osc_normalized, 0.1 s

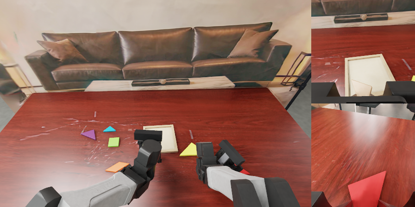R 403 -320 17, 38 -81 -45, -91 -42 0, 46. L 458 -11 90, 92 -9 -37, -9 -100 2, 22. Camera 72 -33 702, 73 1 -68, 1 -100 -1

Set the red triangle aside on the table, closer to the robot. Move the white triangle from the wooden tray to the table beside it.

[-0.001, -0.001, 0.003, 0.000, 0.000, 0.000, 0.02, -0.067, -0.041, -0.006, 0.031, 0.000, -0.076, 0.69]
